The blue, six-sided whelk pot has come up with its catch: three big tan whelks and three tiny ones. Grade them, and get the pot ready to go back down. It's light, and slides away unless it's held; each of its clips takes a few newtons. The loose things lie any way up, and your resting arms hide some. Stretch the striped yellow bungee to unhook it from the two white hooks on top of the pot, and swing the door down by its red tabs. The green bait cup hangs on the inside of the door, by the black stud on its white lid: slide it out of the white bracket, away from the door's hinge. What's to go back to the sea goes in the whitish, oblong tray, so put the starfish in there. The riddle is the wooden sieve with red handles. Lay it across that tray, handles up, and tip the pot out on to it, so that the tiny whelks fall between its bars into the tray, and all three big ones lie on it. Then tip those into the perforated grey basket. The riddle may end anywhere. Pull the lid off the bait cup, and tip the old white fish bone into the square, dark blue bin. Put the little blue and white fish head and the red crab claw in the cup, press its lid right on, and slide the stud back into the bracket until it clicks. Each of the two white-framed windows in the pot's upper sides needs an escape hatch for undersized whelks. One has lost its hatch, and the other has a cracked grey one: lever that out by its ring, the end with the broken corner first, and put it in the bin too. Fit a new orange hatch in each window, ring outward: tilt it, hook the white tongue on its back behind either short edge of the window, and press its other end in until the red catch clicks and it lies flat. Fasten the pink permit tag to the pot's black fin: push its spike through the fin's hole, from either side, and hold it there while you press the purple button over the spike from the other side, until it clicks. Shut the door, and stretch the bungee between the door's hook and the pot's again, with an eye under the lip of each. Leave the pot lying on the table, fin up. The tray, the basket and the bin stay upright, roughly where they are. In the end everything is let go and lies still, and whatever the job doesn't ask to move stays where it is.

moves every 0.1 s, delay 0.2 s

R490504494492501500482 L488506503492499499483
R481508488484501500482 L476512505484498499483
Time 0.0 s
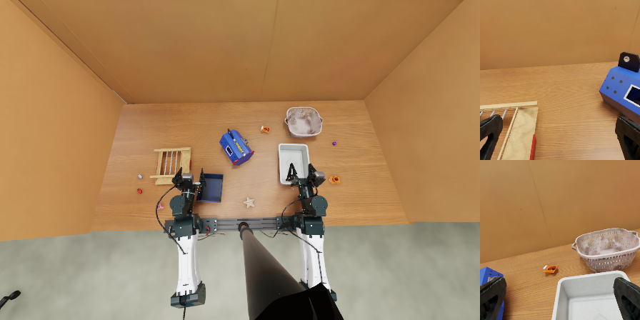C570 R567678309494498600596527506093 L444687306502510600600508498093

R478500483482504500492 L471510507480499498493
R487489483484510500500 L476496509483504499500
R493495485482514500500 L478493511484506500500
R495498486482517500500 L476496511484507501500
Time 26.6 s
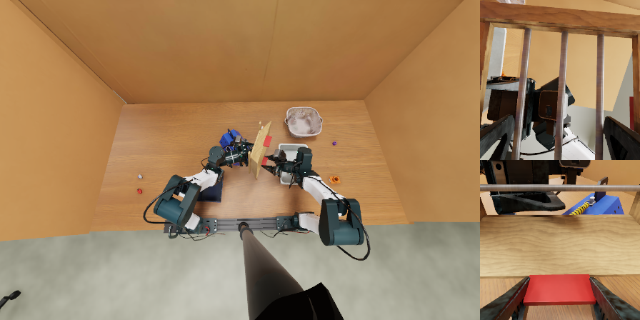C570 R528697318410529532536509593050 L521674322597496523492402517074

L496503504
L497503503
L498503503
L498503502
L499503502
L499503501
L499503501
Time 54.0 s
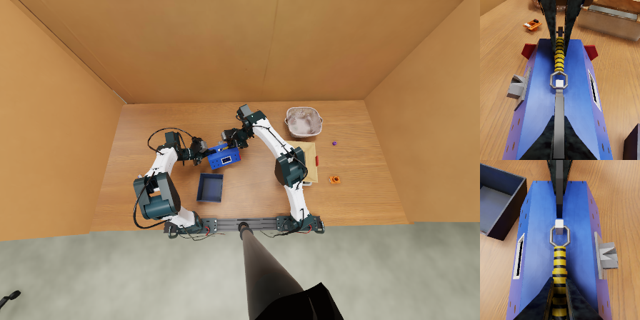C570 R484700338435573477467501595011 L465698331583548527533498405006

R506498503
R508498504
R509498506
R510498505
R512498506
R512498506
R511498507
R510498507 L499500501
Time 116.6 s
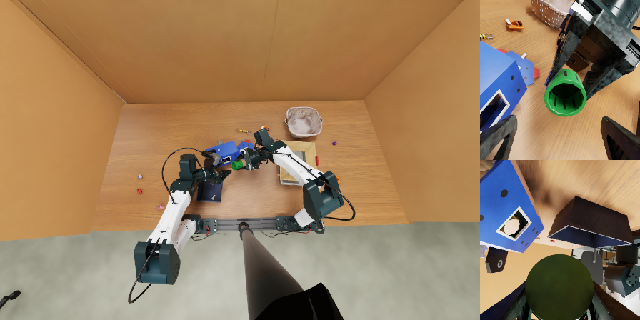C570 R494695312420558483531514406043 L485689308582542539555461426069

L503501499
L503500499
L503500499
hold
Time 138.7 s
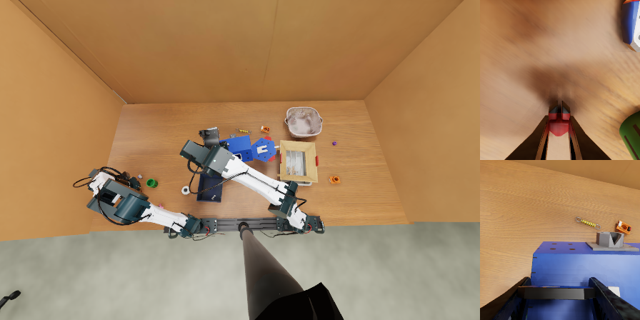C570 R480662326503571570598486510051 L364728286503600499576498565017

R539486505500509503490
R540493504500509502490
R539498504499509501490
R528498504500507502490
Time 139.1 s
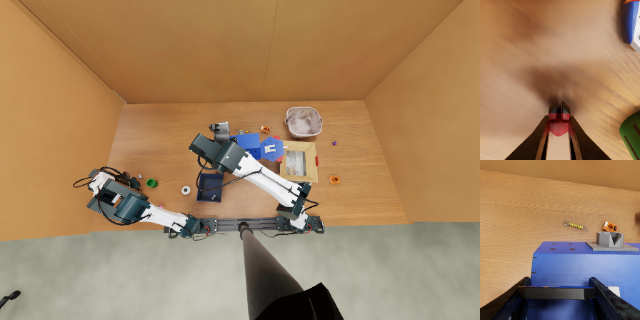C570 R490657326506571570599488504051 L364728286503600499576498565017

R524500504500506502490
R522504503499506502490
R524506503499506501490
R522505503499506501490
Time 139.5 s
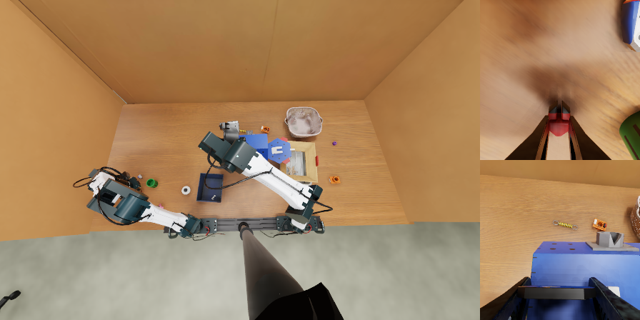C570 R496657326508571570599489500051 L364728286503600499576498565017

R519503503499505501490
R517503503499504501490
R517503503499504501490
R518504502499504501490
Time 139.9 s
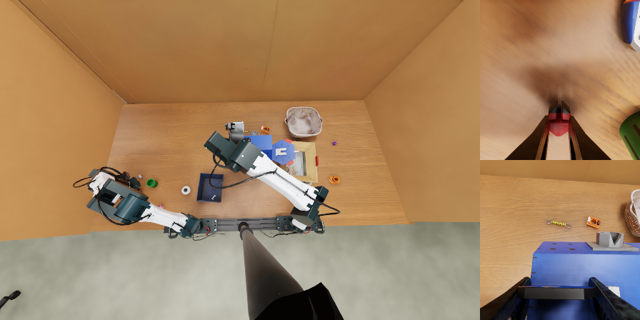C570 R500658327509571570599490498051 L364728286503600499576498565017

R516504502499504501490
R513503502499504501490
R510503502499503501490
R509503503499503501490
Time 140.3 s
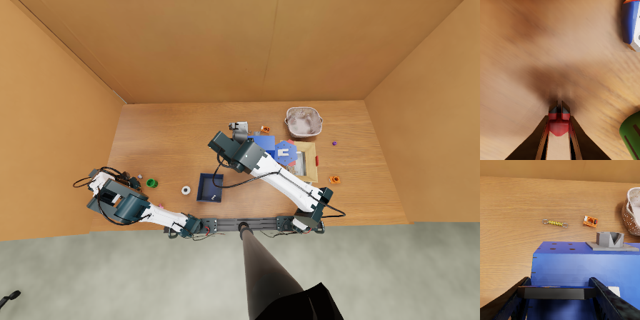C570 R502658327509571570599490497051 L364728286503600499576498565017

R509503502499503501490
R509502503499503500490
R507501502
R504501501
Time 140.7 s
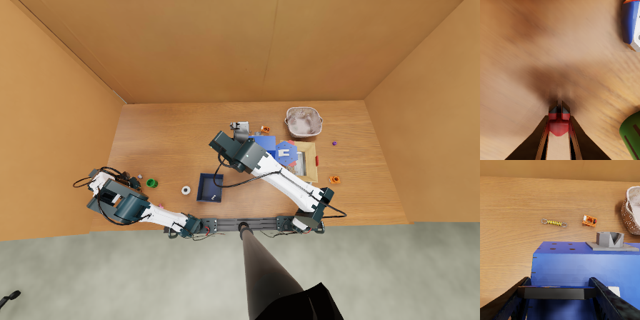C570 R503658327510571569599491495051 L364728286503600499576498565017

R502501499
R502501499
hold
hold
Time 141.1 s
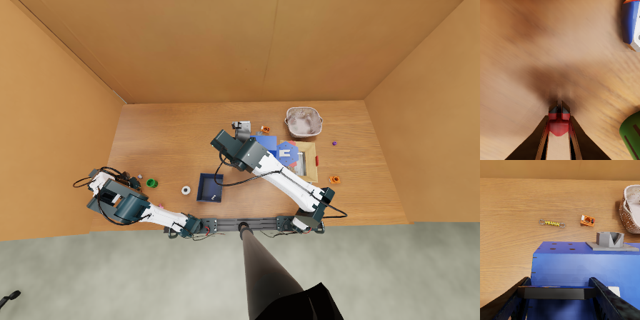C570 R504659327511571569599491494051 L364728286503600499576498565017

hold
hold
hold
hold
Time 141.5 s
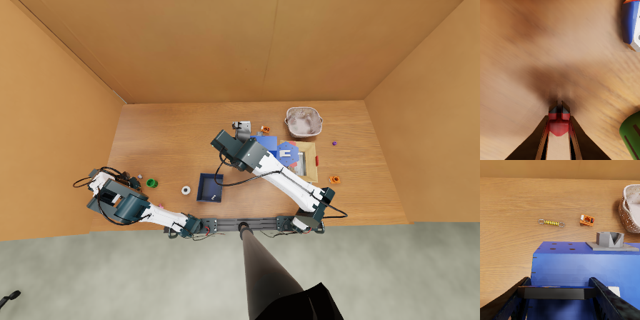C570 R504659327511572569599491494051 L364728286503600499576498566017

R507496500501500505490 L500485500
R513492499501500510490 L500471500
R516487499501500513490 L500456503
R515485498502499513490 L492444509503501506490
R508491499501497511490 L490445511504501508490
R507495499500497510490 L502454516503501508490
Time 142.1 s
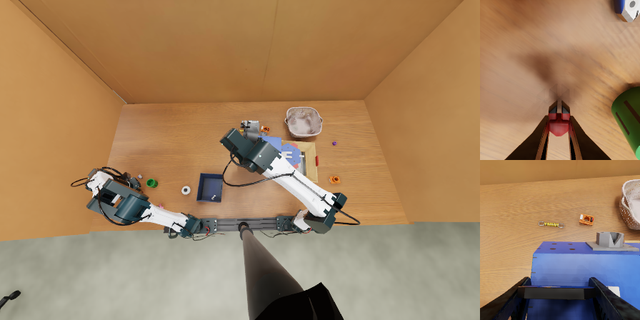C570 R511654327503570571599505491051 L367719285508600496575496566016

R508495500499496511490 L516463521502502506490
R504496500499496509490 L517472520502502504490
R503494499500496509490 L522480519502501504490
R501494499500496509490 L528487518501501503490
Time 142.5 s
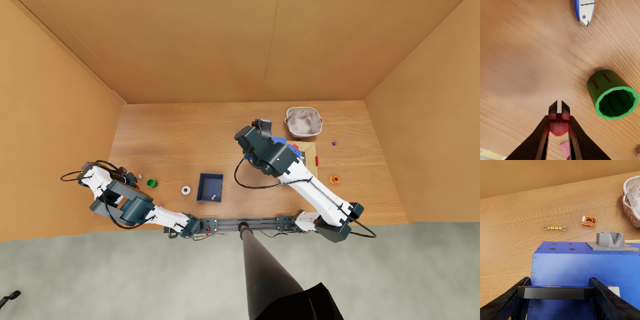C570 R517652327496570571598515490051 L371711290504600498578498563016

R502496500499496509490 L533490518
R504493500500496511490 L523503514
R506491500500496512490 L511515507
R507490499500495513490 L505513502
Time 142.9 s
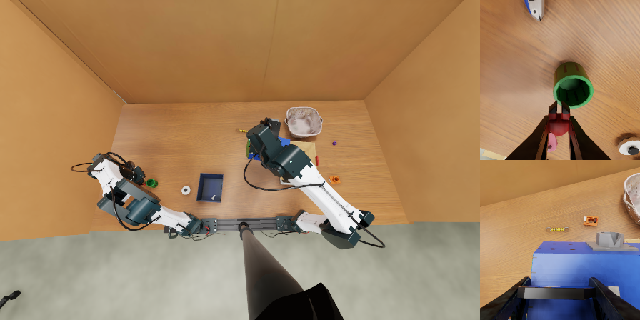C570 R520651326491569572597522490051 L379711295504600497580498560016

R507490499501495514490 L504504500
R506490499501494514490 L501497502
R505490498500494514490 L500496503
R505489499500493514490 L500496503
